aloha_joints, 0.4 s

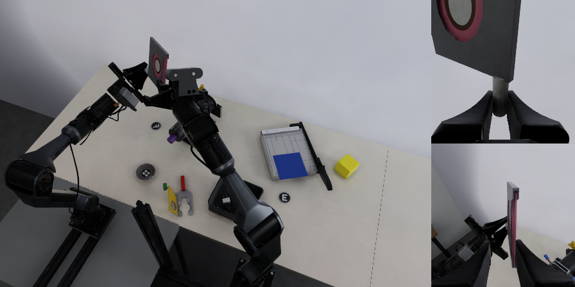R joints 62 87 -115 -13 44 29, 254 65 548, 62 76 -20, 70 -65 -29, 27. L joints 4 67 -43 39 -49 38, 365 202 461, 84 -44 31, 16 -35 -92, 15. Camera -275 -278 1154, 54 21 -82, 36 -93 0
[0.074, 1.174, -0.756, 0.688, -0.848, 0.655, 0.15, 1.074, 1.520, -2.007, -0.232, 0.769, 0.510, 0.27]

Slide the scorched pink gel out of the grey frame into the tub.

[0.075, 1.176, -0.756, 0.688, -0.848, 0.655, 0.00, 1.007, 1.549, -1.993, -0.145, 0.702, 0.443, 0.27]
